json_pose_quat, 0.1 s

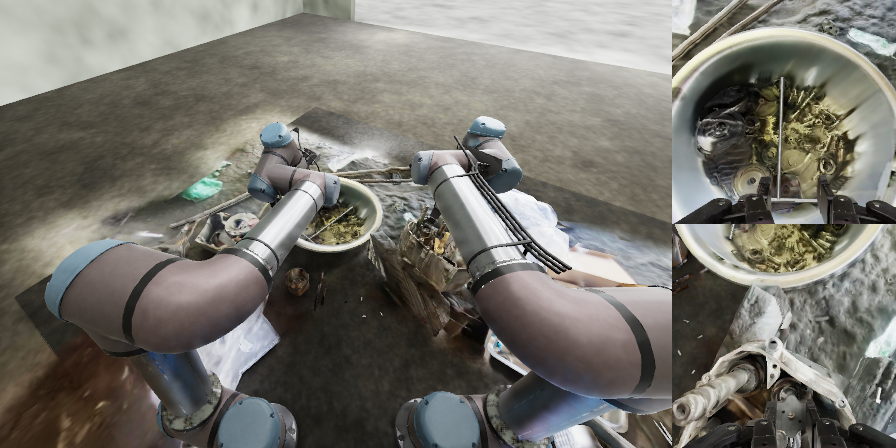R 525 -300 273, -3 17 -99, 81 -58 -12, 25. L 641 88 256, 23 -24 -94, -72 -70 0, 40. Camera -57 27 911, 66 -2 -75, -3 -100 0
{"right": {"position": [0.525, -0.300, 0.273], "rotation": [0.080, -0.887, -0.453, -0.025], "gripper": 0.025}, "left": {"position": [0.641, 0.088, 0.256], "rotation": [0.068, 0.907, -0.384, 0.158], "gripper": 0.040}}

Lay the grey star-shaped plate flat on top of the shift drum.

{"right": {"position": [0.525, -0.296, 0.248], "rotation": [0.083, -0.887, -0.453, -0.027], "gripper": 0.000}, "left": {"rotation": [0.067, 0.907, -0.384, 0.158]}}
